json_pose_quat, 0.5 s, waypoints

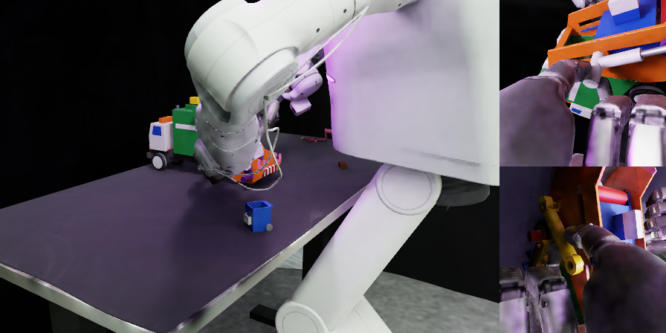R 428 -51 89, -6 45 -89, -95 25 18, 11, tips -36 -85 195, -33 -102 194, -18 -75 99, 1 -78 91, 19 -87 80. L 423 79 113, 27 -95 14, 54 3 -84, 13, tips -40 85 193, -39 105 194, -17 75 101, 3 76 93, 21 82 84. Camera -227 922 338, 54 -80 -26, -83 -56 0
{"right": {"position": [0.428, -0.051, 0.089], "rotation": [0.114, -0.580, 0.781, 0.202], "gripper": 0.011, "thumb": [-0.036, -0.085, 0.195], "index": [-0.033, -0.102, 0.194], "middle": [-0.018, -0.075, 0.099], "ring": [0.001, -0.078, 0.091], "little": [0.019, -0.087, 0.080]}, "left": {"position": [0.423, 0.079, 0.113], "rotation": [0.303, 0.090, 0.650, -0.691], "gripper": 0.013, "thumb": [-0.040, 0.085, 0.193], "index": [-0.039, 0.105, 0.194], "middle": [-0.017, 0.075, 0.101], "ring": [0.003, 0.076, 0.093], "little": [0.021, 0.082, 0.084]}}

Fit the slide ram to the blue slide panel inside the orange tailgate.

{"right": {"position": [0.428, -0.047, 0.089], "rotation": [0.115, -0.579, 0.781, 0.203], "gripper": 0.000}, "left": {"position": [0.423, 0.079, 0.114], "rotation": [0.304, 0.090, 0.650, -0.691], "gripper": 0.000, "thumb": [-0.040, 0.084, 0.194], "index": [-0.039, 0.106, 0.194]}}
